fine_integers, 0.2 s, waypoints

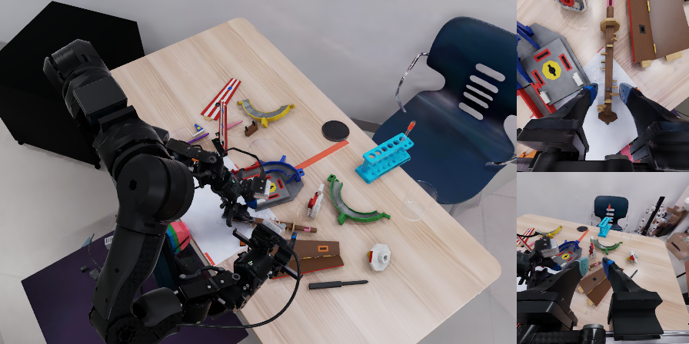R 226 -227 204, 92 30 -26, 31 -95 1, 21. L 236 -77 50, 35 -36 -86, -69 -72 3, 34. Camera -98 -572 1094, 33 47 -82, 83 -56 1
22620,-22668,20421,-23240,-3769,-17838,2128,23560,-7701,5016,26385,-10470,7004,3421

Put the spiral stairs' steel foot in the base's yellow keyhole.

22627,-22663,20428,-23227,-3780,-17838,2186,24198,-8479,3648,26361,-10500,6996,3462
